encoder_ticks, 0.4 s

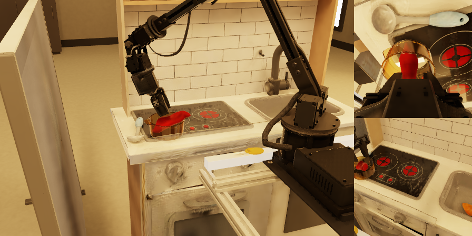R joints 42 31 0 -8 77 -28, 262 199 135, -14 -34 -93, 95 -30 -3, 29. Camera -479 381 442, 88 -26 -40, -28 -96 1
2525,2406,2048,1954,2923,1726,29

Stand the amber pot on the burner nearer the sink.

2405,2326,2158,2095,2711,1555,18
